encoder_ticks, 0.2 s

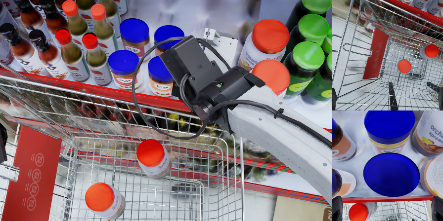R joints 27 94 70 -39 28 44, 381 -126 131, 57 -24 -79, -40 -92 -1, 86. L joints 13 78 97 -84 7 11, 274 276 292, 44 -2 -90, 1 -100 2, 98. Camera 58 26 802, 38 -7 -92, -19 -98 0
2354,3122,2840,1607,2371,2549,86,2200,2931,3155,1088,2127,2176,98

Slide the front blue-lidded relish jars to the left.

2352,3128,2842,1609,2386,2552,85,2200,2931,3155,1088,2127,2176,98
